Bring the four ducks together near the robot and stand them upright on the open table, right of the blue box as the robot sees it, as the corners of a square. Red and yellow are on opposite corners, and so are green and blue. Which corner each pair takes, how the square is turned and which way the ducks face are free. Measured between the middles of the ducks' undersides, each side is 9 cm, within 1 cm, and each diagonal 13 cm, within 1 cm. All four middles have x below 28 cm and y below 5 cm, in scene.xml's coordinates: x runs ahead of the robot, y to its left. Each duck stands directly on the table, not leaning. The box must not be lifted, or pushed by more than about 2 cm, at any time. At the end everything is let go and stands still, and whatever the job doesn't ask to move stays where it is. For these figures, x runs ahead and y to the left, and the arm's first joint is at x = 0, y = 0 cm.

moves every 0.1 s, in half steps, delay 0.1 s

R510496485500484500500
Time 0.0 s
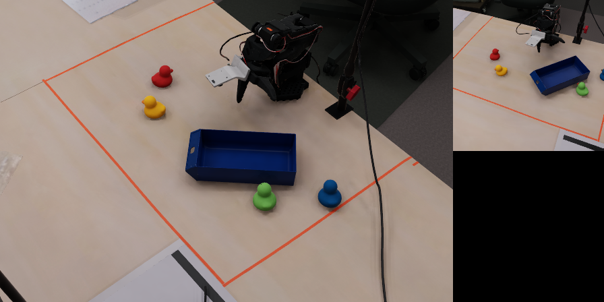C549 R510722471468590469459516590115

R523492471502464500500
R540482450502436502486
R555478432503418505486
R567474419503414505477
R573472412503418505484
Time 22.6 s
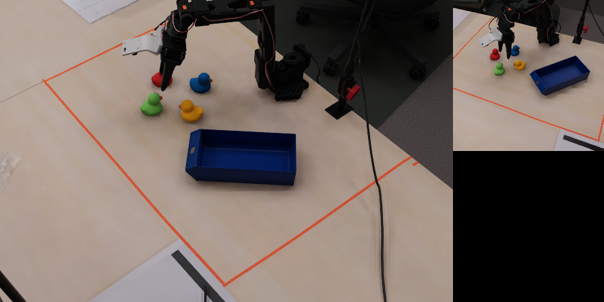C549 R468709478466594493492505600054

hold
hold
hold
hold
hold
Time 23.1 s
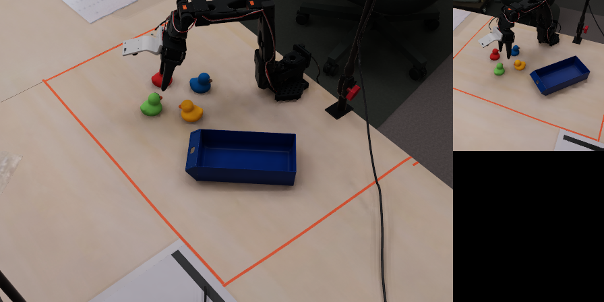C549 R468709478466594493492505600054

hold
hold
hold
hold
hold
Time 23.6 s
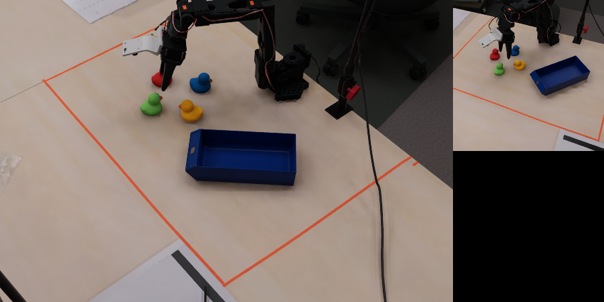C549 R468709478466594493492505600054

done
